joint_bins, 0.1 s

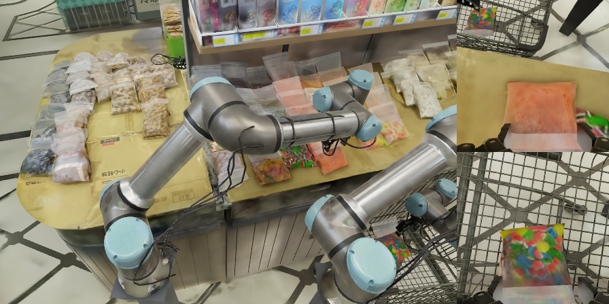R joints 29 -33 109 -161 -91 -85, 367 -701 -260, -7 7 -100, -41 91 9, 88. L joints 30 -42 54 -102 -90 -90, 512 -323 92, -1 1 -100, -50 86 1, 77. Camera -319 22 924, 67 6 -74, 9 -100 1

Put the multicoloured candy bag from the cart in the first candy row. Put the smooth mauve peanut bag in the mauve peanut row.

128 128 128 128 128 128 255 130 120 138 126 127 101 255
